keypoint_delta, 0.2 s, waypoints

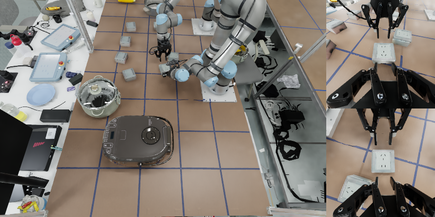R 48 974 986, 8 97 -24, -96 0 -30, 43. L 90 982 857, -21 71 68, 96 0 30, 48. Camera 1033, 4 87 48, 100 -5 0

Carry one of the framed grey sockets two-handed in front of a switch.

R502519498505499500496499498 L499517502497499499505499502
